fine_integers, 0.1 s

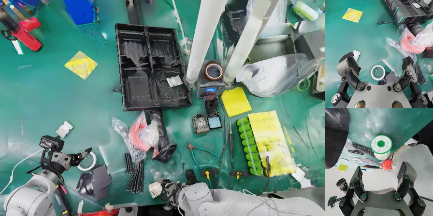R 166 -7 107, -1 49 -87, -90 -39 -21, 104. L 360 342 213, 78 -23 -59, -27 -96 1, 120. Camera 315 -5 972, 25 0 -97, 1 -100 0
16615,-689,10712,-22791,14117,3832,10436,36046,34200,21296,26593,-3609,13581,12020

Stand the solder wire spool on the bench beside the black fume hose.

16512,-70,8295,-22791,14108,3828,10396,36046,34200,21296,26593,-3609,13581,12020
